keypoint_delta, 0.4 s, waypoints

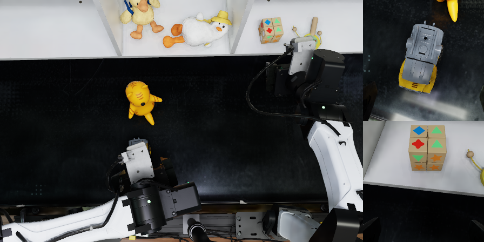R 263 741 334, -10 66 75, 99 1 12, 76. L -84 782 82, -16 81 56, 95 -2 31, 92. Camera 899, 1 97 25, 100 -1 0

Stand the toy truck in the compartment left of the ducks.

R500500500496499500505499501 L494504501499505495499503493
